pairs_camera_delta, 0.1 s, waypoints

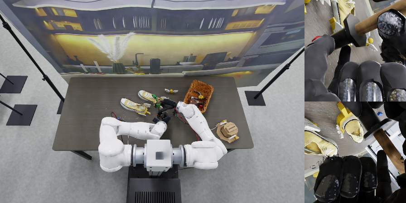R 43 59 1292, -84 54 -4, 48 71 -52, 32, tips -1 -136 204, 2 -173 197, 2 -128 109, 15 -127 98, 24 -125 89. L 62 105 1344, -53 -24 82, 79 -50 37, 14, tips -8 147 188, -2 162 181, -18 123 105, -6 123 92, 0 126 80. Camera 1347, 2 -47 -88

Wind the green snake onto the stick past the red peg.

R: position x=-3 y=-2 z=-4 rotation rx=+0.2 ry=-0.4 rz=+0.3 grip=-32 thumb thumb_x=+14 thumb_y=-12 thumb_z=-7 index index_x=+8 index_y=+14 index_z=-8 little little_x=+0 little_y=+0 little_z=+0 | L: position x=+0 y=+0 z=+0 rotation rx=+0.2 ry=+0.1 rz=-0.3 grip=-14 thumb thumb_x=-1 thumb_y=-1 thumb_z=+0 index index_x=+0 index_y=+0 index_z=+0 ring ring_x=+0 ring_y=+0 ring_z=+0 little little_x=+0 little_y=+0 little_z=+0
